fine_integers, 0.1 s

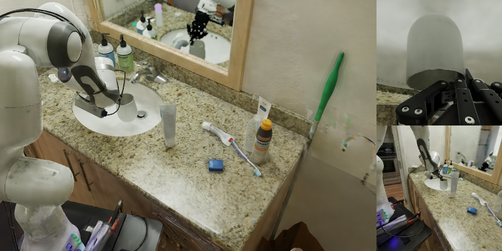R 635 47 10, 60 -19 -78, 33 95 2, 7. Camera -371 -501 952, 69 16 -71, 23 -97 0
63473,4691,973,4163,24325,-1181,733

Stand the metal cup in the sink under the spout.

70703,3602,-2501,4089,24275,-720,0
